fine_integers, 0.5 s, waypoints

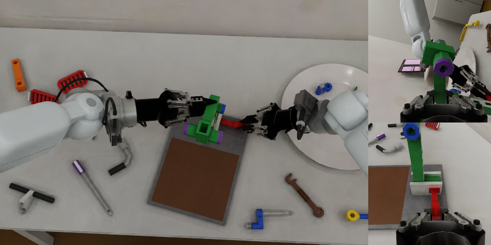R 601 -110 35, 15 70 -70, 98 -20 1, 18. L 564 -25 212, 24 -96 -17, -28 10 -95, 22. Camera 113 -1 1092, 42 3 -91, 8 -100 0
60115,-11019,3536,-19539,-15927,-8266,1794,56369,-2535,21159,5939,-23285,20196,2173

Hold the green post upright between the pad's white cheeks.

60250,-10205,3536,-19426,-15895,-8309,0,56340,-2555,21216,5940,-23313,20148,0
